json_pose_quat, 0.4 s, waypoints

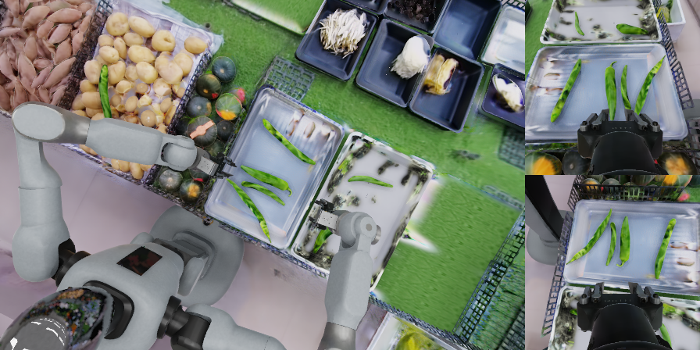R 424 -401 184, 2 30 -95, 99 10 5, 51. L 426 -80 133, 11 -48 -87, -99 2 -13, 33. Camera 392 -215 1354, 6 2 -100, 44 -90 0
{"right": {"position": [0.424, -0.401, 0.184], "rotation": [0.094, -0.658, -0.737, -0.121], "gripper": 0.051}, "left": {"position": [0.426, -0.080, 0.133], "rotation": [0.130, 0.664, -0.703, 0.218], "gripper": 0.033}}

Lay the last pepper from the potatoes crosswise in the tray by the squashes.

{"left": {"position": [0.426, -0.030, 0.178], "rotation": [0.132, 0.662, -0.706, 0.217]}}
